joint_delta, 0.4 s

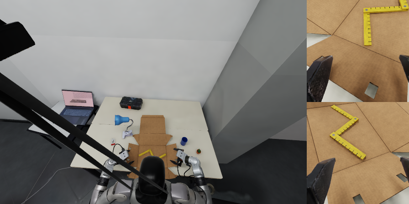R joints -1 -52 -8 -19 22 14 62, 250 -151 103, 38 79 -48, 92 -37 13, 82. L joints 12 50 15 -24 -20 20 -56, 233 178 75, 48 -68 -56, -85 -51 -10, 82. Camera -79 -15 1034, 69 4 -72, 5 -100 0

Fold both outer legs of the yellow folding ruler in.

R400417557460486583523463 L376568405406492750563463
